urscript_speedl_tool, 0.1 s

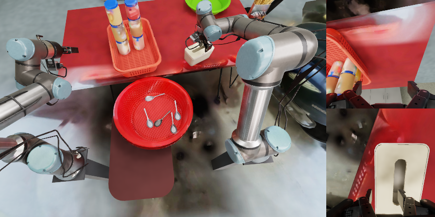R 258 808 836, 22 97 14, -53 0 85, 53. L -501 637 651, 1 71 70, -100 0 1, 88. Camera 928, -1 90 44, 100 1 0

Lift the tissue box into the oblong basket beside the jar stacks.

speedl(in_tool([0.010, 0.000, 0.038, 0.00, 0.00, 0.00]), a=5) # right
rq_move(100) # right
speedl(in_tool([0.000, 0.000, 0.000, 0.00, 0.00, 0.00]), a=5) # left
rq_move(0) # left
